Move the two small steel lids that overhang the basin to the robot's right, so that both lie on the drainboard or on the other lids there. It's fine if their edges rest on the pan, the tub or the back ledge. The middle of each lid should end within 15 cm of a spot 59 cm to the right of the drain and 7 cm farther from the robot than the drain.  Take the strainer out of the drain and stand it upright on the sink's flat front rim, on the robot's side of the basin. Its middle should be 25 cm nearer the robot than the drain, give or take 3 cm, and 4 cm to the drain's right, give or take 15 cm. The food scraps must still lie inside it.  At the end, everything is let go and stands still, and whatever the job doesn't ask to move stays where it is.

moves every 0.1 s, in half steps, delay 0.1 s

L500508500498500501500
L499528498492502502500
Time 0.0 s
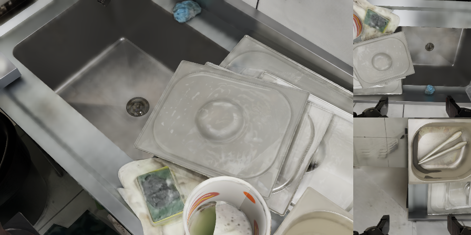C561 R606587236530589535424500565087 L473587351530589535423501563088

L498558497482504504500
L494596494469508507500
L489628490455510506500
L483656484443510502500
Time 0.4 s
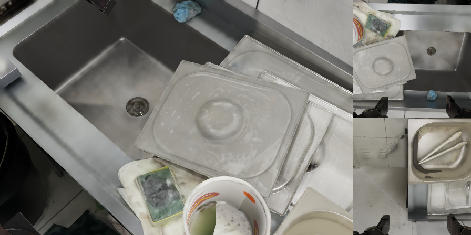C561 R606587236530589535424500565087 L473593350529591529424504564088

L478672479431510495500
L473678474424508483500
L468674475421502471500
L465662477422496456500
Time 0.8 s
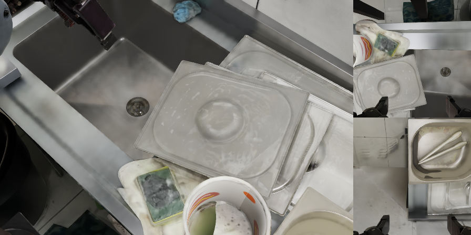C561 R606587236530589535424500565087 L470613348530595502427522564088

L464642482424490444500
L462618491432482434500
L462594502441474426500
L459572513452466424500
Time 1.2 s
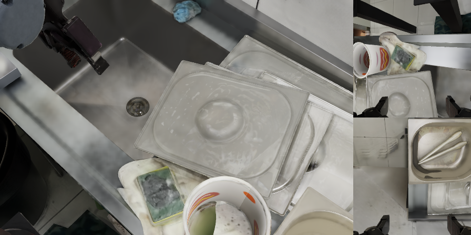C561 R606587236530589535424500565087 L466632345549583474433555550088

L458552523463462427500
L458536530474462434500
L462524530481466446500
L469516526489472460500
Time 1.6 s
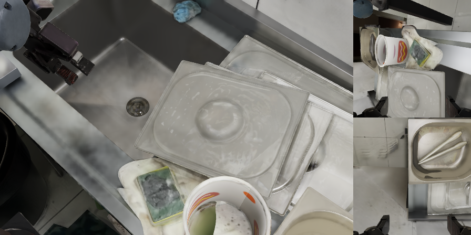C561 R606587236530589535424500565087 L462639347574559470448580529088

L478510518493482474500
L487506510496488486500
L491504505498494492500
L497502502
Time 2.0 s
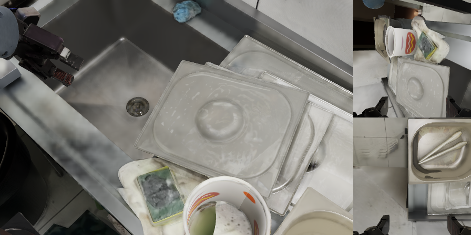C561 R606587236530589535424500565087 L459640350584548475457587522088

hold
hold
hold
hold
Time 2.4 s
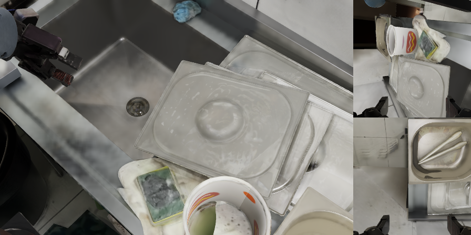C561 R606587236530589535424500565087 L458641350585547475458588521088

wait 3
L503500505
L511500522499506498500
L524502547497514495500
L541506578494522490500
L558516607491528485500
L577530634489534481500
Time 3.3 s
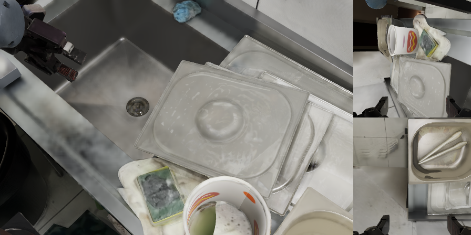C561 R606587236530589535424500565087 L460641355585545471460589521088

L594552651485536476500
L611574660483538473500
L624600661484538470500
L633624653483536468500
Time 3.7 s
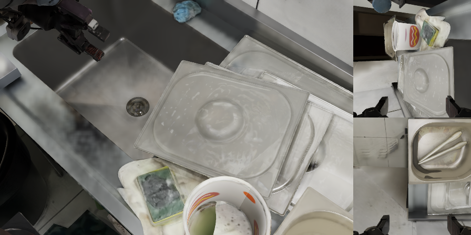C561 R606587236530589535424500565087 L471646372583535456472594521088

L635644638481532469500
L633656618482528471500
L624658596483522473500
L610650573485518476500
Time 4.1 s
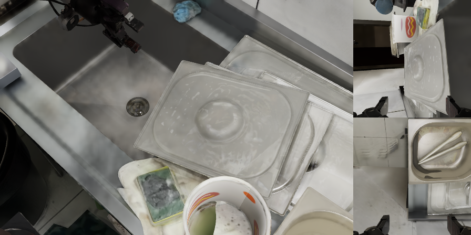C561 R606587236530589535424500565087 L486662389579520442487598517088

L591632553489514481500
L568602536492508486500
L543568521495506491500
L526540512497502495500
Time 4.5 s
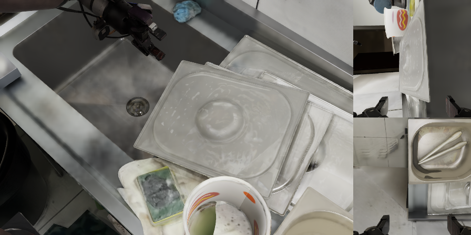C561 R606587236530589535424500565087 L498678396577511437496599512088

L513520506
L507510503
L504504502
L504502502
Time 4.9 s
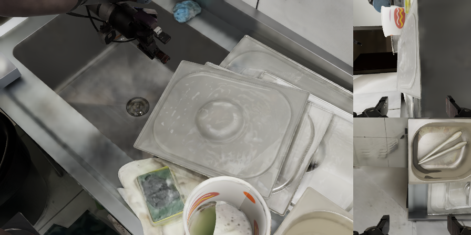C561 R606587236530589535424500565087 L500682397576509436498599511088

hold
hold
hold
hold
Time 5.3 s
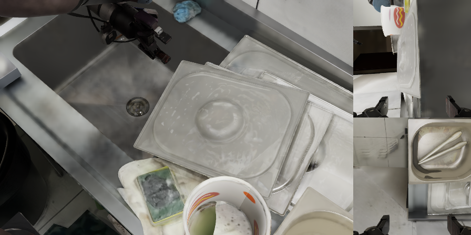C561 R606587236530589535424500565087 L500682398576509436498599511088

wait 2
L509500492496498493486
L518500487492496486486
L528502481489494481472
L534504479486492478472
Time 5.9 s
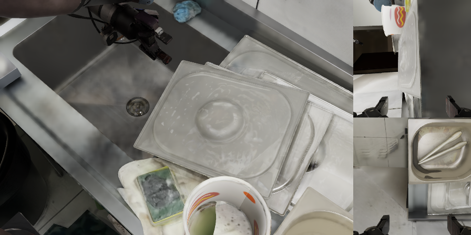C561 R606587236530589535424500565087 L501682397577506437500600509082

L538504477486490478470
L538506477486490478472
L539506476489488478470
L539506476490488480473
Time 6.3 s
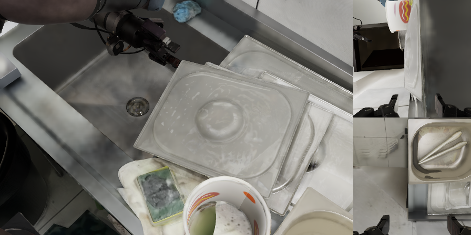C561 R606587236530589535424500565087 L505682394579495439509599504054

L539504476493492485484
L541500475495494491486
L540498473
L540496473
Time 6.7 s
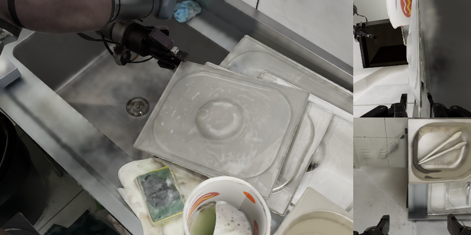C561 R606587236530589535424500565087 L510683391581488443516599501032

L533496478500500500500
L534496475
L534496475501500502500
L536494474
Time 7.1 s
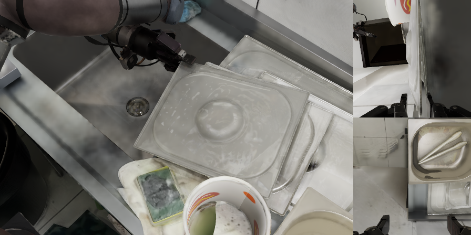C561 R606587236530589535424500565087 L515683388581487443516599501032

L537490473502500503500
L532490476
L525492480
L519492486
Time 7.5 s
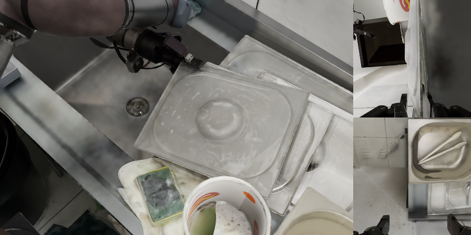C561 R606587236530589535424500565087 L519682385581488443515599501032

L513494490503500501468
L509494495503500501468
L505496497502500499468
L502496499
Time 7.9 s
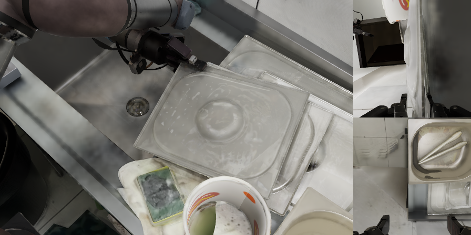C561 R606587236530589535424500565087 L521682384581489443515599502025

L502496499500500500482
L500496500500500500493
L500498500500500500492
L500498500500500500493
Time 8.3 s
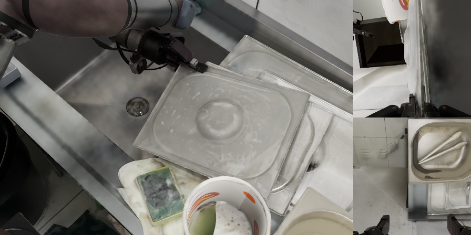C561 R606587236530589535424500565087 L521681384581489443515599502008

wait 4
L491500508
L482500516499500498493
L472500524498500497493
L465500531
L469504526
L475506520496500498493
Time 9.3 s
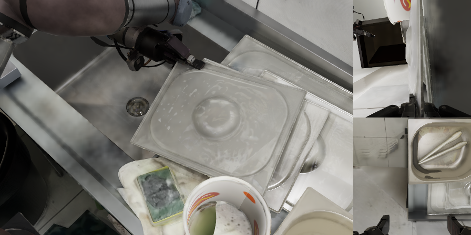C561 R606587236530589535424500565087 L519681386581488443516599502007

L481506514
L486506508497500499525
L490504503497500499525
L486506492497498499525
